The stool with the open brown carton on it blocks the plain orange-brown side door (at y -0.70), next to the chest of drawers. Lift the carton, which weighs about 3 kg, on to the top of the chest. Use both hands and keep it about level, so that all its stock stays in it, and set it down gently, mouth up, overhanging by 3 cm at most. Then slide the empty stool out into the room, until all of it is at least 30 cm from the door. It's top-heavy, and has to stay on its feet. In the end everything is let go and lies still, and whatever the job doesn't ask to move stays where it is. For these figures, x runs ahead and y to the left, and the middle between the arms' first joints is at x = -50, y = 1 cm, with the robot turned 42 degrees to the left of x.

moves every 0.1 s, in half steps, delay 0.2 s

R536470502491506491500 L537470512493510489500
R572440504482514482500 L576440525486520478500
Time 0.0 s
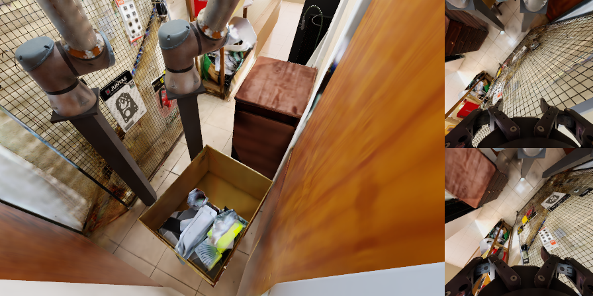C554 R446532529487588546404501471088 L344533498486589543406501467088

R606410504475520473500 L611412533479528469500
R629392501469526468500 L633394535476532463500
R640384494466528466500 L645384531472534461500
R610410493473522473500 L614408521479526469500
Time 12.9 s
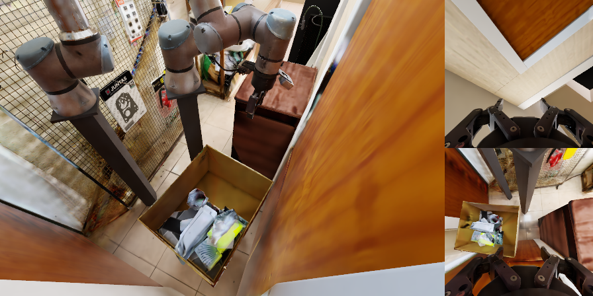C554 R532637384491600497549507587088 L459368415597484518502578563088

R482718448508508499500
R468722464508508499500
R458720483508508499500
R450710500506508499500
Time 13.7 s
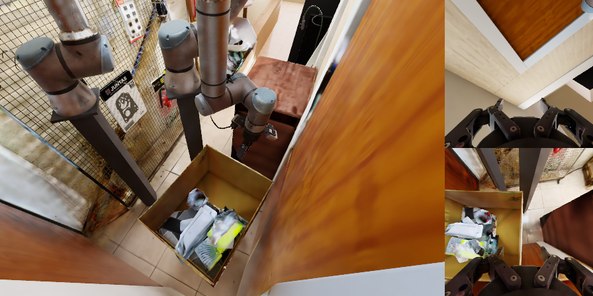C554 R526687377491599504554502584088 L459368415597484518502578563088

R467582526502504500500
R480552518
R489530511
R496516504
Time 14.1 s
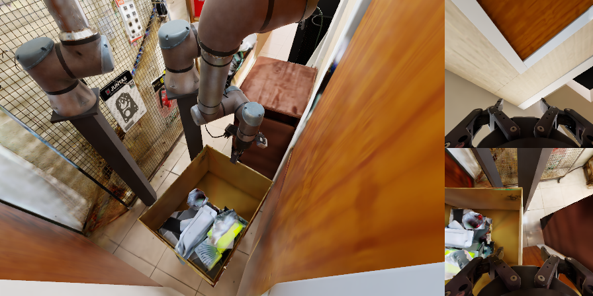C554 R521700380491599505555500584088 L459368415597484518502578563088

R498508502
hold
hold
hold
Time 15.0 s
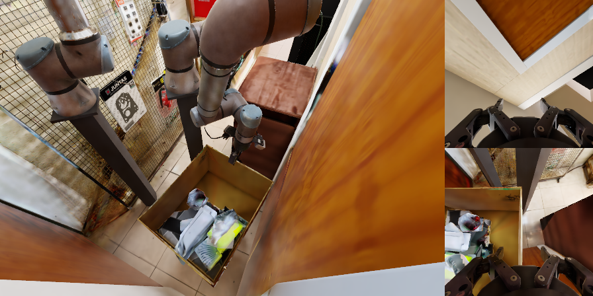C554 R520702381491599506556500583088 L459368414597484517502577563088

L540562350563518513500
L545594322574522519500
L545632300584526522500
L545676284594528527500
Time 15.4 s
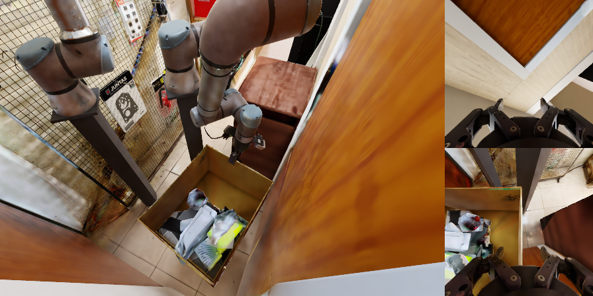C554 R520702381491599506556500583088 L463371402598485510503564576088

L533650333572522520500
L529686332576524525500
L523726334581526528500
L517688371564522523500
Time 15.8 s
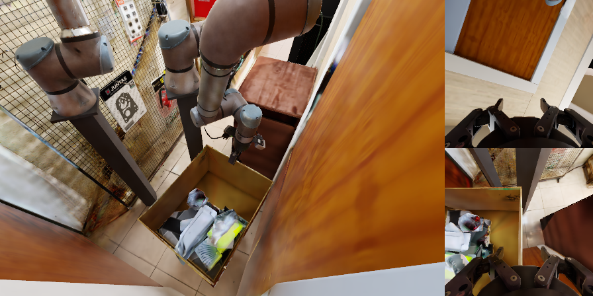C554 R520702381491599506556500583088 L468388378600493495507535593088

L511734368571524528500
L504774378577526533500
L501728405562520525500
L494766413567522530500
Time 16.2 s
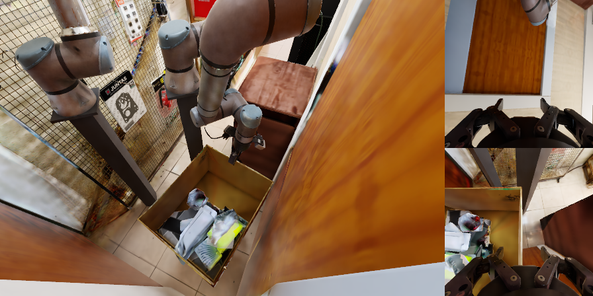C554 R520702381491599506556500583088 L471413361599507486514507599088

L493700443550516522500
L486738448555516527500
L479768459561518531500
L481720470549514526500
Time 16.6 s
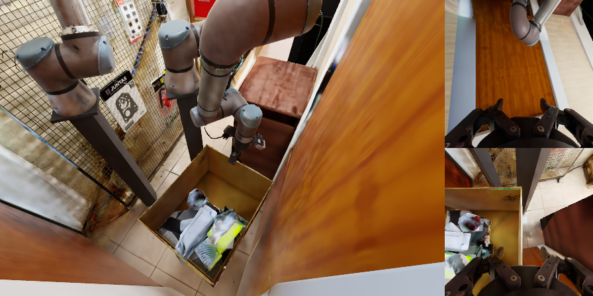C554 R520702381491599506556500583088 L470445350595524481524481595088

L476740481551514528500
L473740493551514528500
L470738503549512526500
L469714508546510523500
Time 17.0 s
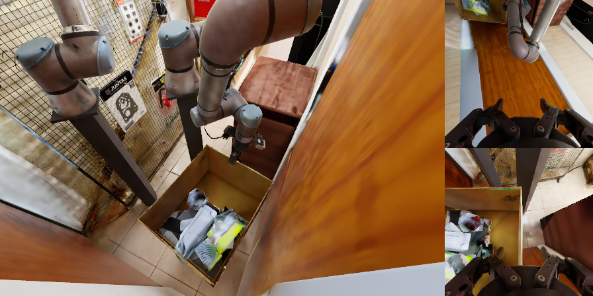C554 R520702381491599506556500583088 L468473346590539482533464587088

L475666511534508518500
L481610510523506513500
L489566507513504508500
L494534503507502505500
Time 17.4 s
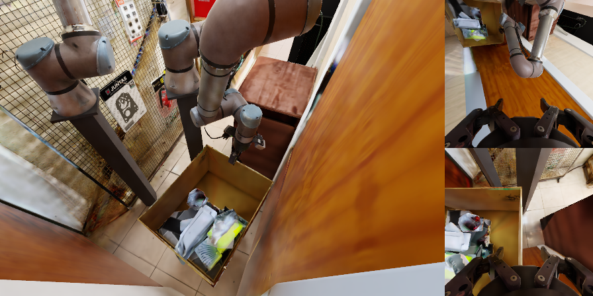C554 R520702381491599506556500583088 L465495347586549486539453579088

L496518502
L498510500
L498506500
hold
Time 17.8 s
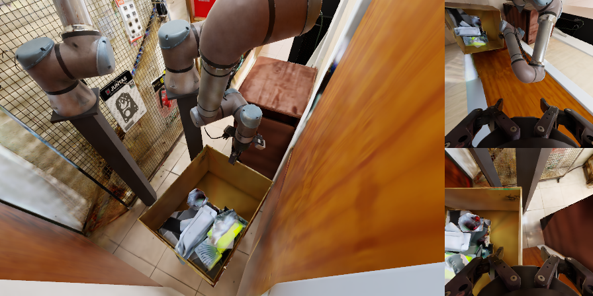C554 R520702381491599506556500583088 L464501347585552487541451577088

hold
hold
hold
hold
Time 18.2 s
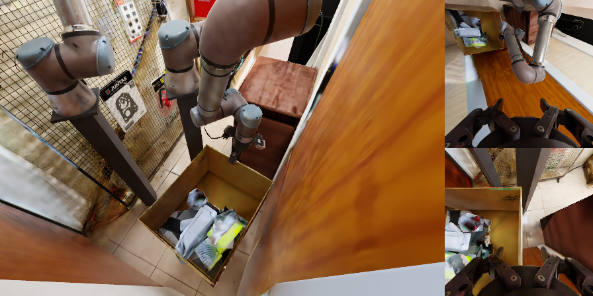C554 R520702381491599506556500583088 L464502347584552488542451576088

L503516490500500502500
L512566463499498512500
L524644430497496526500
L537738404495492542500
L532712417496492536500
L536780418494488548500
L527716445496490536500
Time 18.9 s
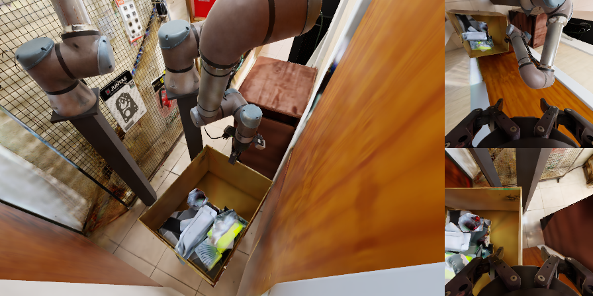C554 R520702381491599506556500583088 L467520338578561488546457578088

L526784451492486549500
L518722468494490538500
L512788479492484551500
L505722491493486540500
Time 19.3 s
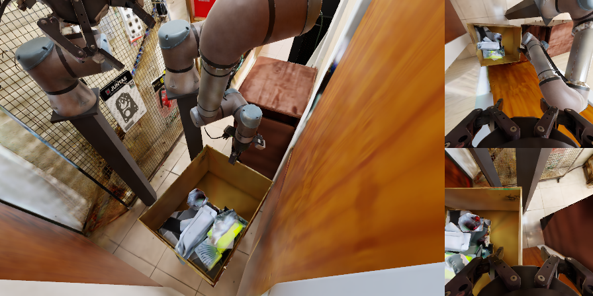C554 R520702381491599506556500583088 L470551331566574490549467581088

L495778507490480551500
L493712511491484539500
L479750528489480547500
L465758542488478551500
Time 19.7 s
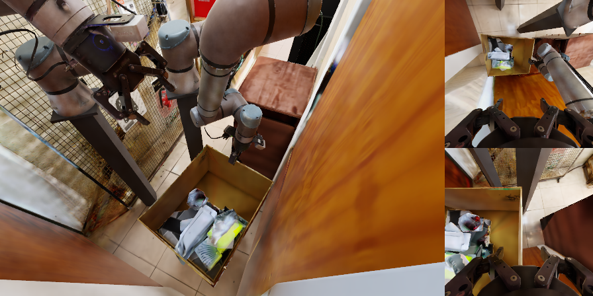C554 R520702381491599506556500583088 L470581330552585491549479585088

L469706539489482541500
L463690544489482539500
L468644537493484529500
L477600528494488521500
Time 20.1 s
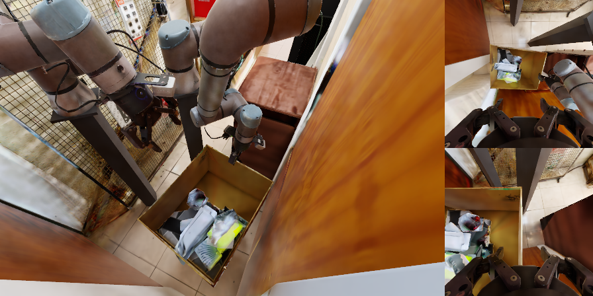C554 R520702381491599506556500583088 L467608334536593491545492589088

L484562518496492514500
L493534511497496508500
L497516506
L500508504
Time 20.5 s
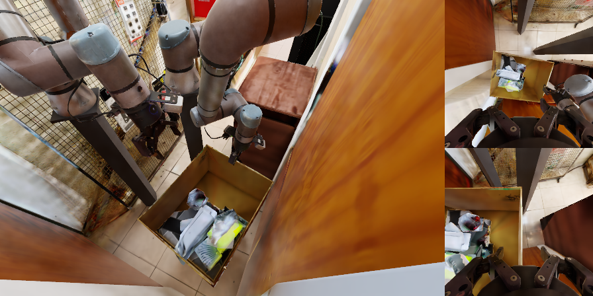C554 R520702381491599506556500583088 L464619337528595490541497591088

L500504502
hold
hold
hold
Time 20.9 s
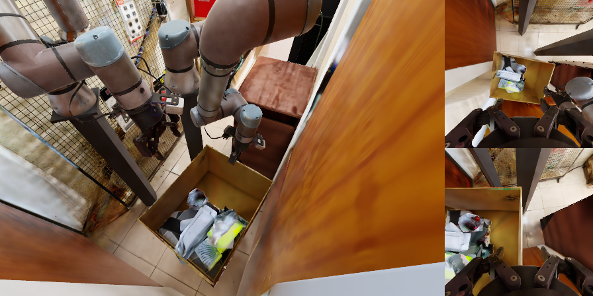C554 R520702381491599506556500583088 L464621337527596489541498591088

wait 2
L503504492
L505518470502502502500
L509540439503504506500
L514570399505508511500
L512606364506510515500
L507644334506512519500
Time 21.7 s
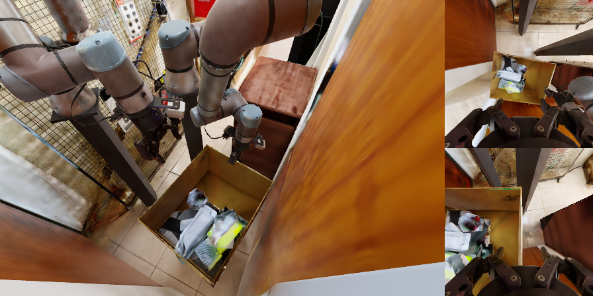C554 R520702381491599506556500583088 L464623334526596490541498591088

L499682315508514521500
L495650352506510517500
L485676351508512517500
L473700352508512519500
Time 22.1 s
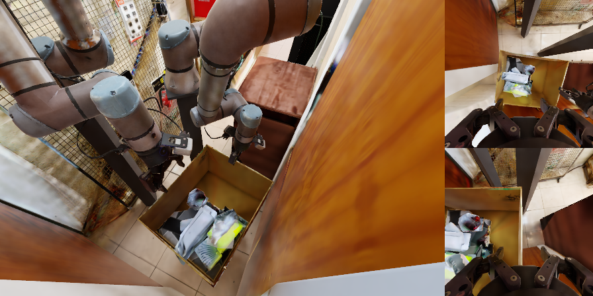C554 R520702381491599506556500583088 L466639316519598492546499589088

L475664384506510515500
L463690383508510517500
L452706390508510517500
L441724397510510517500
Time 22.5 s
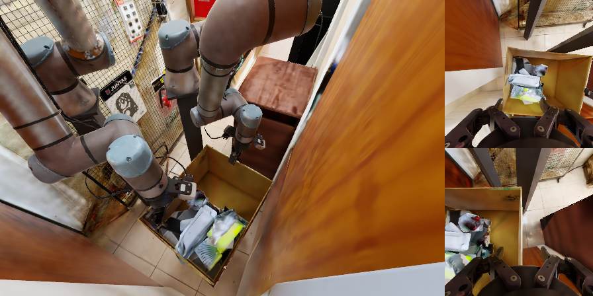C554 R520702381491599506556500583088 L464660299511599494550499587088

L451678422509508513500
L449670436509508513500
L453648450507506511500
L460620463505506509500
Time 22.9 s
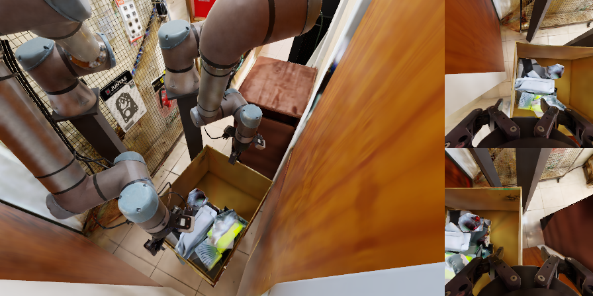C554 R520702381491599506556500583088 L458684288504600498553500585088

L471584474503504506500
L482550486
L489526491
L494512495
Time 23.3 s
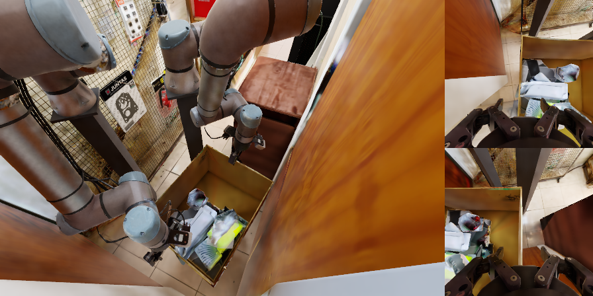C554 R520702381491599506556500583088 L453699283501600500555500583088

L496506496
L498502496
L498502498
hold
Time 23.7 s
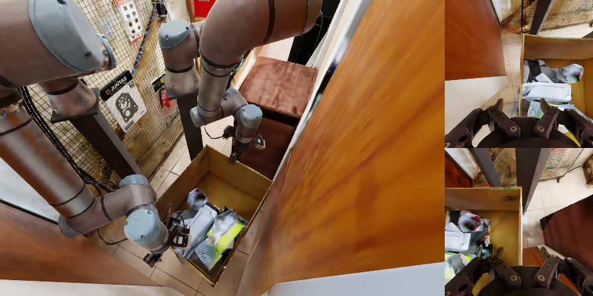C554 R520702381491599506556500583088 L453701282500600500556500583088

hold
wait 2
R500510498500500500470 L500510504500500500469
R502520496500502500470 L499522508500502500469
R503530494500504500470 L497532512500504500469
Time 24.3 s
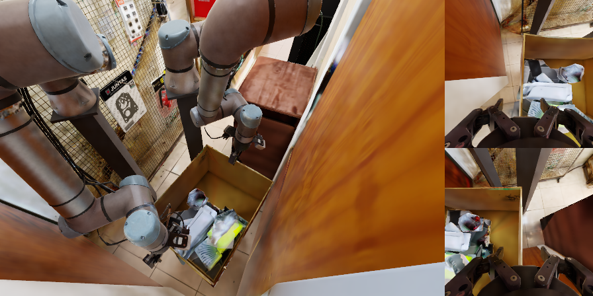C554 R520702381491599506556500583088 L452701282500600500556500583088

R503536492 L496540514
R503538490500506498481 L496542514500504500482
R503538490 L498542514500504500500
R503536492 L498540514
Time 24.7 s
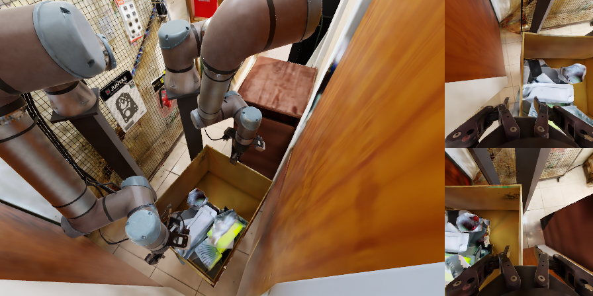C554 R520706381491599506557500582058 L452705283500600500557500582057

R503530494500504500500 L501534512500504500500
R502528496500504500465 L501530510500504500465
R500526498500502500465 L501528506500502500465
R500526498500502500465 L502528504500502500465
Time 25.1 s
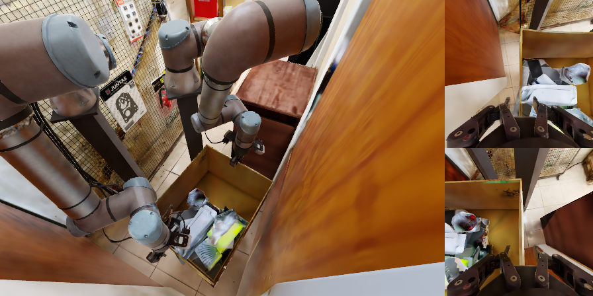C554 R520709380492599506558500582058 L451709284500600500558500581057

R498526500 L502526502
R498524500500500500476 L502524502500500500477
R498522500500500500492 L502522502500500500492
R498520500 L502520502
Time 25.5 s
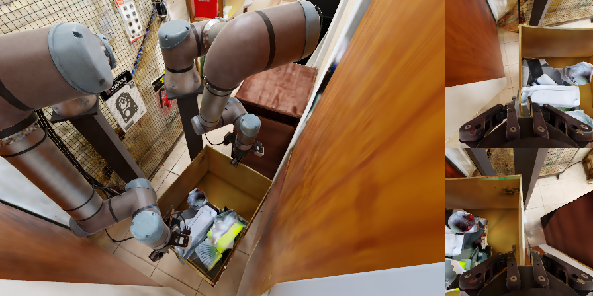C554 R520712380492599506559500581027 L451713285500600500559500581026

R498520500 L502518500
R500518500 L502516500
R500516500 L502514500
R500514500 L502514500
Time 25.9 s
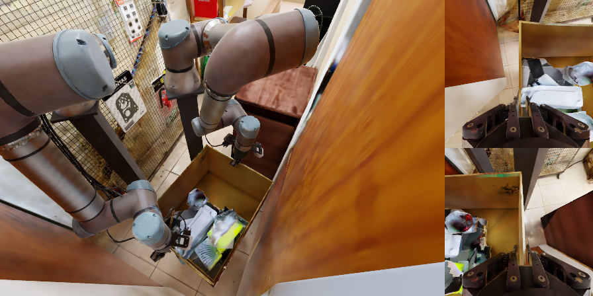C554 R520715380491599506559500581023 L451715285500600500559500581022

R500512500 L502512502
R500512500 L502512502
R498510500 L502510502
R498510500 L502510502
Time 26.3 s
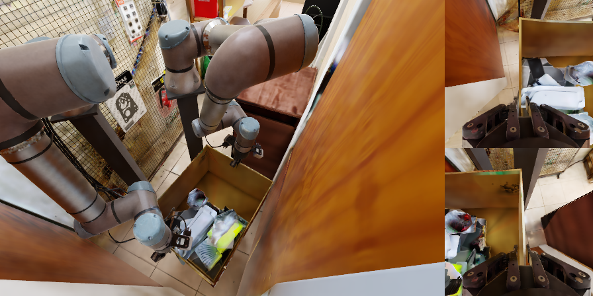C554 R520717380491599506559500581023 L451717285500600500559500581022

R498510500 L502508500
R500510500 L502508500
R500510500 L502508500
R500508500 L502508502
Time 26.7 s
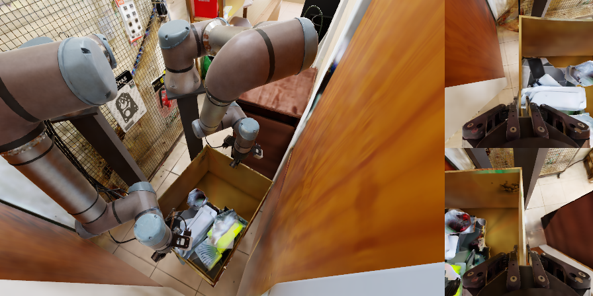C554 R520718380491599506559500581023 L451718285500600500559500581022

R500508500 L502508502
R500508500 L502508502
R500510500 L502508502
R500508500 L502508500
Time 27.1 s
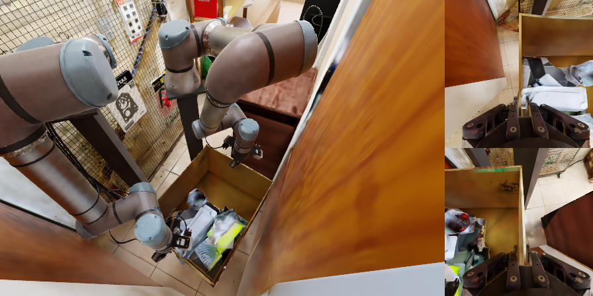C554 R520719380491599506559500581023 L451719285500600500559500581022

R500506500 L502506500
R500504500 L502504500
hold
hold
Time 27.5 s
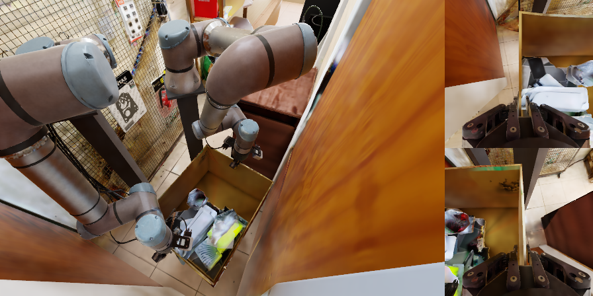C554 R520720380491599506559500581023 L451720285500600500559500581022

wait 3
L504500504500500500496
L505500509
R500500500500500500478 L505500509500500500478
R500500500500500500478 L503500506500500500478
R500500500500500500478 L502500504500500500481
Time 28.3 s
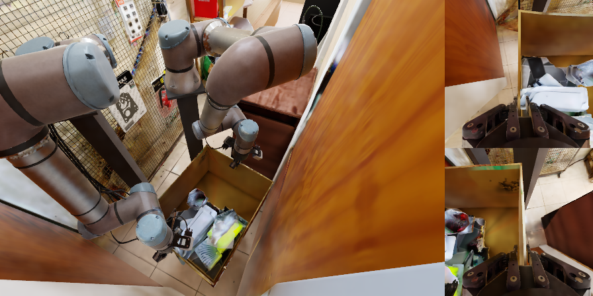C554 R520720380492599506559500581023 L452720285500600500559500581019

L502500504500500500482
R500500500500500500489 L501500506502500498493
R498500498500500500494 L502500504500500498494
R498500498500500500494 L502500504500500498494
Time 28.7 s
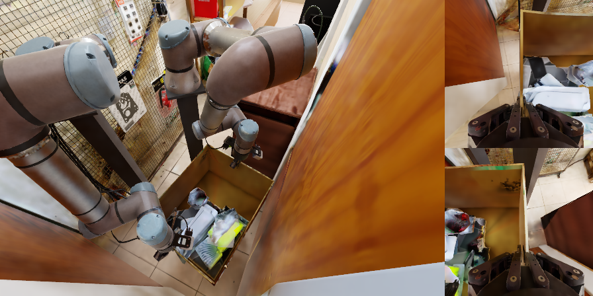C554 R520720380492599506558500581007 L452720285500600500559501581007

R498500498500500500494 L502500504
L502500504
L502500504
L502500504
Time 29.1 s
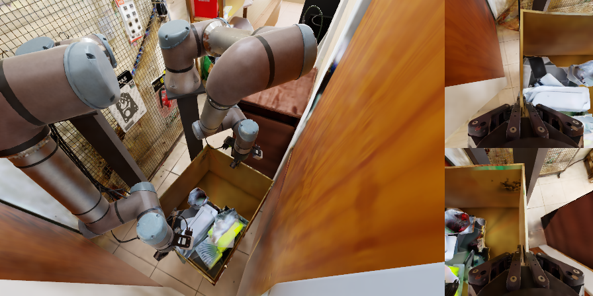C554 R520720380492599507558499581007 L452720285500600499559501581007

R498500498 L502500504
R498492498 L502492504
R498484498 L502484504
R498468498 L504468504
R498452496 L504452502
R504430502498498500494 L516428504500496500494
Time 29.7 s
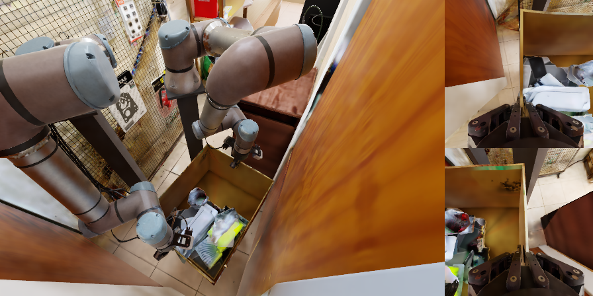C554 R520719381492599507558499581007 L452720286500600500559500581007

R507414511 L525412507
R516402536498490500494 L554398520500490500494
R526394557498486500494 L579390531500484498494
R534392574498482500494 L602388540500480498494
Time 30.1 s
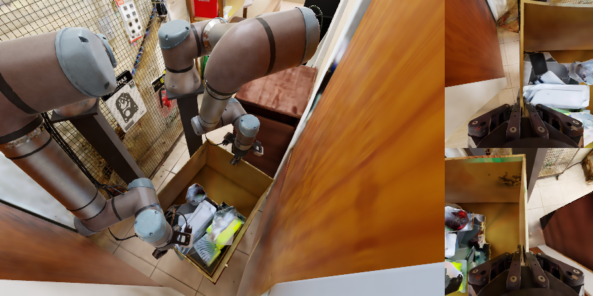C554 R520712382492599507558499582007 L453713287499600500558500581007

R538392587498480500494 L617388548500478498494
R542392593498478500494 L625388553500476498494
R541392597498478500494 L631388555500476498494
R532418574498482500494 L602412544500482498494
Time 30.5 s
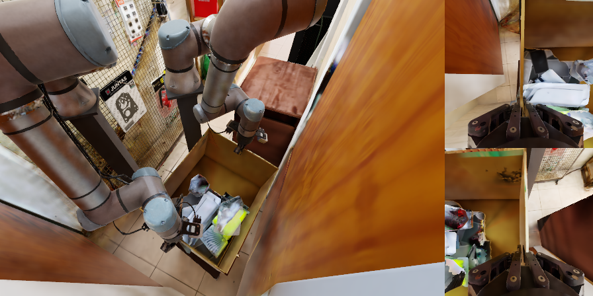C554 R524700390491599506552499585007 L463701291499600500552500585007

R530416572498484500494 L593410549500484498494
R532412574498488500494 L586406554500488498494
R535400579498490500494 L579392567500490498494
R539390585498494500494 L572382577500494498494
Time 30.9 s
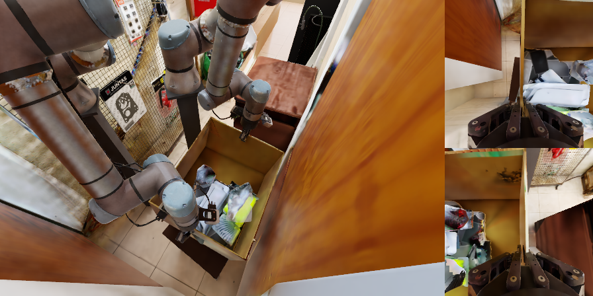C554 R529688402491599505544499590007 L477689298499600500545500590007

R539388583 L561380582
R537388583 L553382583
R532400572 L544394576
R527410564 L539404567
